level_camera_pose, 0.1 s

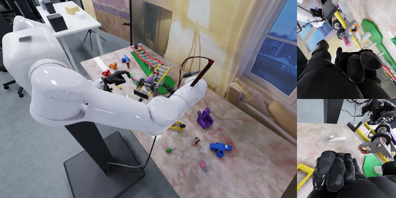R 69 634 580, -87 2 49, 3 -99 10, 90, tips -56 -95 180, -55 -210 188, -18 -134 104, -4 -136 98, 14 -135 95. L -133 579 679, 83 -32 -45, 48 1 88, 32, tips 7 132 196, 9 175 184, 1 131 108, 14 131 99, 30 132 94. Camera 773, 0 75 66, 100 0 0
R517658395413502549503401510090t500500500i500500500m500500500r500500500l500500500 L467645420583468455548501588032t500500500i500500500m500500500r500500500l500500500

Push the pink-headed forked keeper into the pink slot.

R518659394413503549503401510092 L467645420583468455548501588035t501501500i501499500
